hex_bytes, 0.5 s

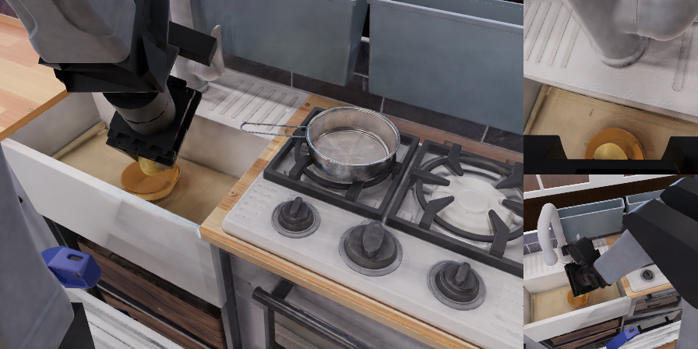R -160 401 436, -9 80 60, 93 28 -23, 31. Camera 351, -2 70 71, 100 3 0

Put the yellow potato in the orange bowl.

79882E87A80C7D2788FFF
